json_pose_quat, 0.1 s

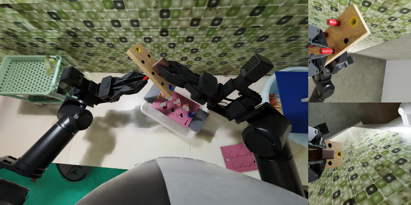R 336 50 307, 42 89 17, 82 -29 -50, 18. L 307 106 272, 14 -93 35, -98 -8 17, 12. Camera 144 44 607, 26 8 -96, 6 -100 -6
{"right": {"position": [0.336, 0.050, 0.307], "rotation": [0.565, -0.615, -0.193, -0.515], "gripper": 0.018}, "left": {"position": [0.307, 0.106, 0.272], "rotation": [0.591, 0.465, -0.332, 0.569], "gripper": 0.012}}

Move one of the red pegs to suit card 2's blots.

{"right": {"position": [0.337, 0.050, 0.307], "gripper": 0.000}, "left": {"position": [0.308, 0.104, 0.275], "rotation": [0.591, 0.465, -0.334, 0.568], "gripper": 0.000}}
